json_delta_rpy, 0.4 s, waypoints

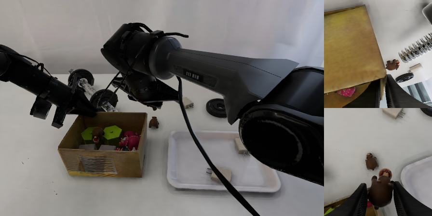R 440 12 142, 52 -16 -84, -36 -93 -5, 31. L 458 183 95, 17 -66 -73, 96 -5 27, 6. Camera -8 -16 457, 80 1 -60, 0 -100 -1

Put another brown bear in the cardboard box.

{"right": {"position": {"x": -25.1, "y": 75.1, "z": -11.5}, "rotation": {"roll": -0.3, "pitch": -3.8, "yaw": 7.4}, "grip": 0.27}, "left": {"position": {"x": 0.1, "y": -0.1, "z": -0.2}, "rotation": {"roll": 0.1, "pitch": 0.0, "yaw": 0.0}, "grip": 0.01}}
